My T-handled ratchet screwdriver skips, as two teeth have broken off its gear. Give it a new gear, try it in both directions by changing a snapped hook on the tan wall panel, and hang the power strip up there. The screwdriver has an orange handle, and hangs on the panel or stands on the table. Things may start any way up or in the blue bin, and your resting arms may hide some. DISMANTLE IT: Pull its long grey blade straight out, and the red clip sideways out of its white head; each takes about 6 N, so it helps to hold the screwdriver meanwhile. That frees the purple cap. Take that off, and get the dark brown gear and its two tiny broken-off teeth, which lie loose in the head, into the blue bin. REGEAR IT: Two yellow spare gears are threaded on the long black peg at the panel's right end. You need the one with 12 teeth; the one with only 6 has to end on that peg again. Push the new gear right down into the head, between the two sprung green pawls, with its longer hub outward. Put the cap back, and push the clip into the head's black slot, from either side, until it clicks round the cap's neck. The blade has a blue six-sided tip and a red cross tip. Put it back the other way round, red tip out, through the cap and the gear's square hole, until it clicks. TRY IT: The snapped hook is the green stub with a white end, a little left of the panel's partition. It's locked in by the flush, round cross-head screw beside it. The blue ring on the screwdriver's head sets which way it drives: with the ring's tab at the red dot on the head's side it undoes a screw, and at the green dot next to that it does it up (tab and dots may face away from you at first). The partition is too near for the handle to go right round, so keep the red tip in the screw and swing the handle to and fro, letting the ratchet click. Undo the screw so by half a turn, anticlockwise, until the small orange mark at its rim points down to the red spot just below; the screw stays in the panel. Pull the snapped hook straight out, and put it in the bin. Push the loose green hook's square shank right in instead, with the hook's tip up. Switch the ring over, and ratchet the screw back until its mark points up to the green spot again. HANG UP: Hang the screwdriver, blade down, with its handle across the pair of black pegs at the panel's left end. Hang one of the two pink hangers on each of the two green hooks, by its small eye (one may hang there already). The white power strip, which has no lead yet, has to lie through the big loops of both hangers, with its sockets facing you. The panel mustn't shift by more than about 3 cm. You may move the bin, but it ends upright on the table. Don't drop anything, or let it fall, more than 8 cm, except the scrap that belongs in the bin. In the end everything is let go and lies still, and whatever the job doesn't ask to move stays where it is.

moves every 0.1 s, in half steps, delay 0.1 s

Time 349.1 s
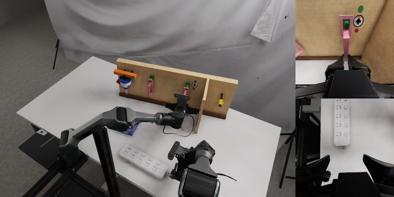C544 R532731379465591521552500586100 L548718471528542587595501469011

hold
L504500512503500499490
L508502521505502499490
L511502532
L513500533
L514498527
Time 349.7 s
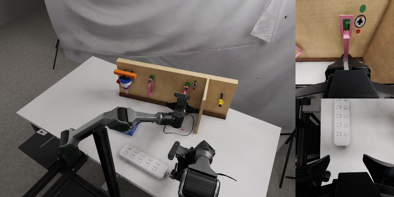C544 R532731379465591521552500585100 L549719474527539588595501470011

L512500526
L508504530
L508508521
L509514508
L508518502
